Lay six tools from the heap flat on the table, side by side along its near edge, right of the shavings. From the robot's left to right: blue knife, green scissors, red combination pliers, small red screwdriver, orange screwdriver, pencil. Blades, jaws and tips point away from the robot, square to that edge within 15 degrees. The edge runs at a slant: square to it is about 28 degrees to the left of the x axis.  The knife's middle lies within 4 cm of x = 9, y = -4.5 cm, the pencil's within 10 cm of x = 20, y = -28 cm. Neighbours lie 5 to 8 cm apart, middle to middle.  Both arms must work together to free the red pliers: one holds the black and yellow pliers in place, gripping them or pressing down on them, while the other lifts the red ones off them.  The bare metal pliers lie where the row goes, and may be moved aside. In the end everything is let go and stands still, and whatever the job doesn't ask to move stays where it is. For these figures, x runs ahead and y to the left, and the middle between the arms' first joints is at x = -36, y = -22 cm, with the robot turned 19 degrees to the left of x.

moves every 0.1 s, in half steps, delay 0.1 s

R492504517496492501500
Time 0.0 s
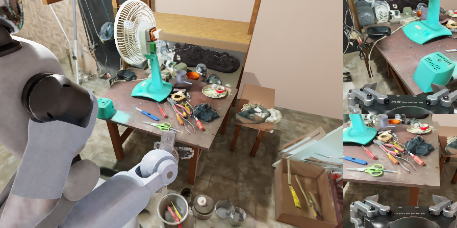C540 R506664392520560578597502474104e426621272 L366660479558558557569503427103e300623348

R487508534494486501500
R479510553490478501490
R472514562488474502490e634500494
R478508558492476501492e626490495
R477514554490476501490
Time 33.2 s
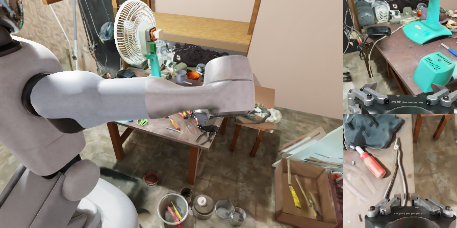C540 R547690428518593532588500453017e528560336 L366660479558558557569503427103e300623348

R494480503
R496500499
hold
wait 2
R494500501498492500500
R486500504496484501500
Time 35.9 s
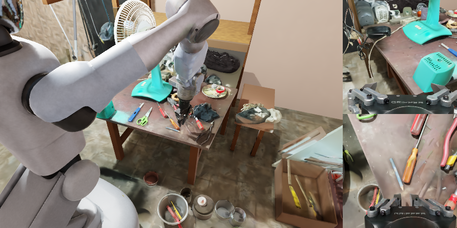C540 R513682440494600506569500573018e513536379 L366660479558558557569503427103e300623348

R477502507497478496500
R478500505497482496500
R479500507497480496500
R479500507498482498500
R485498506498484498500
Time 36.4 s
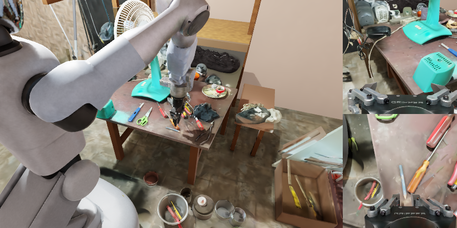C540 R508682442498600502554499584022e508534385 L366660479558558557569503427103e300623348

R486500504498488498500
R486500504498488498500e497502506
R486500504498486498500e499502504
R482500504498488498500
R488502502500492498500
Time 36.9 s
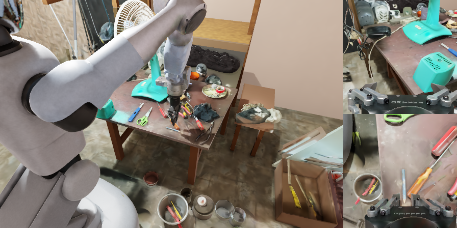C540 R505682444500600500544500590022e507534387 L366660479558558557569503427103e300623348

R492502499
hold
hold
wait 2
R493510505
R483522510
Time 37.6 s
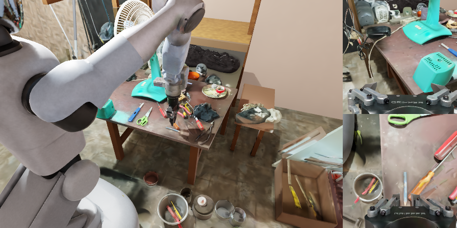C540 R503682444500600500541500591022e506534388 L366660479558558557569503427103e300623348

R481544511498498502500
R485554508
R492538503
R494520503e510522501
R499514504e512520496
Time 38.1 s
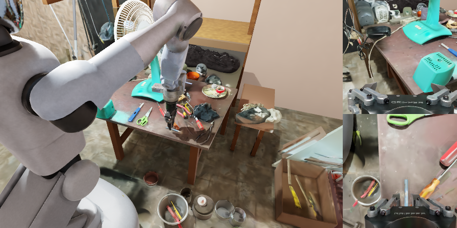C540 R501691445500600500540500592022e506541393 L366660479558558557569503427103e300623348

R498510498500500500479
R498504498500500500479
R498502500500500500487
R500500500500500500495
R500500500500500500495
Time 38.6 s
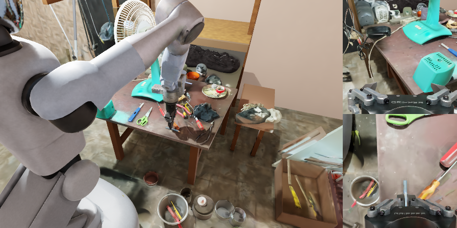C540 R501692445500600500540500592006e507542392 L366660479558558557569503427103e300623348

R498500500500500500495
R498486498
R499470496
R501456496
R501452496
R499470496
R500490498e507498489
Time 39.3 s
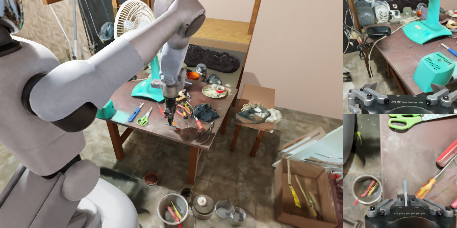C540 R501684445500600501540499592006e507537389 L366660479558558557569503427103e300623348

R499500494e509506493
R497500496
hold
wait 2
R522496497498490502495
R544494494500480502495
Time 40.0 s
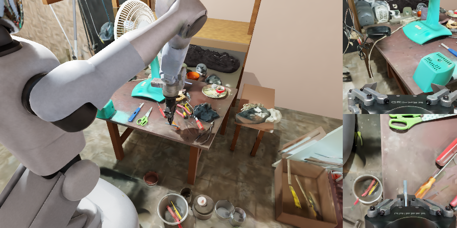C540 R501684444499600500538500592006e508537388 L366660479558558557569503427103e300623348

R570492494502474498495
R576494492500470498495
R560494496500478500495
R562498495502478500495e518510481
R568500493500470500495e519516479
